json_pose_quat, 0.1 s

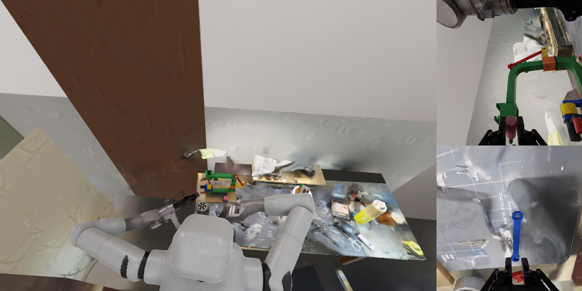R 285 -33 42, 3 26 -97, -99 12 0, 13. L 379 94 200, 51 -84 18, 24 -6 -97, 14. Camera -102 -39 1193, 65 4 -76, 8 -100 2
{"right": {"position": [0.285, -0.033, 0.042], "rotation": [0.099, -0.657, 0.743, 0.086], "gripper": 0.013}, "left": {"position": [0.379, 0.094, 0.200], "rotation": [0.269, -0.117, 0.631, -0.718], "gripper": 0.014}}

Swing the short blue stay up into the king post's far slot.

{"right": {"rotation": [0.099, -0.658, 0.742, 0.085], "gripper": 0.016}, "left": {"gripper": 0.000}}
